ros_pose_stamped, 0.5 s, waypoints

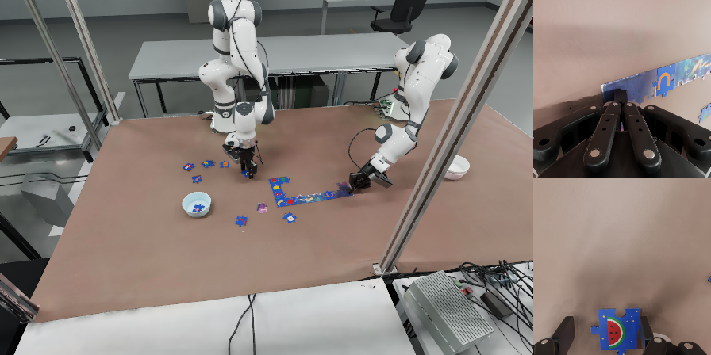R 409 -444 15, 0 -2 -100, -88 -48 1, 66. L 587 7 16, 1 -57 -82, 1 -82 57, 0. Camera 1492 -486 987, -73 9 -68, 12 99 0
right_pose: {position: {x: 0.4092, y: -0.4445, z: 0.0151}, orientation: {x: 0.861, y: -0.508, z: 0.005, w: 0.009}}
right_gripper: {position: 0.0658}
left_pose: {position: {x: 0.5875, y: 0.0068, z: 0.0156}, orientation: {x: 0.955, y: 0.007, z: 0.003, w: 0.298}}
left_gripper: {position: 0.0001}

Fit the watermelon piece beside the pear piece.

right_pose: {position: {x: 0.3986, y: -0.4415, z: 0.0232}, orientation: {x: 0.862, y: -0.508, z: 0.002, w: -0.001}}
right_gripper: {position: 0.0655}
left_pose: {position: {x: 0.5875, y: 0.0060, z: 0.0106}, orientation: {x: 0.955, y: 0.008, z: 0.002, w: 0.297}}
left_gripper: {position: 0.0000}
